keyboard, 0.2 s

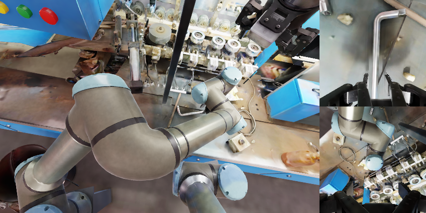R 282 237 311, 32 88 34, -72 0 69, 87. L 328 718 356, 2 100 1, -21 0 98, 33. Camera 768, 9 89 45, 99 -10 0

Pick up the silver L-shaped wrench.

R> x1 L> d1 f15
